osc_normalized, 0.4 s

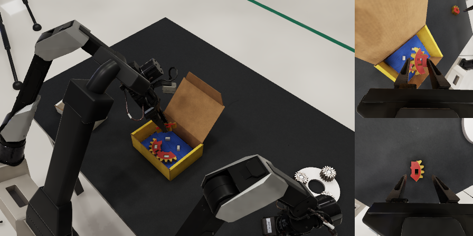R 355 -429 55, 21 23 -95, 74 -67 0, 66. L 355 19 109, 19 -64 -74, -62 -66 42, 39. Camera -106 -516 964, 45 47 -76, 72 -69 0

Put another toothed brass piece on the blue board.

[-0.004, 0.002, -0.003, 0.005, -0.002, 0.001, -0.33, 0.060, 0.038, -0.113, 0.387, -0.178, -0.120, 0.72]
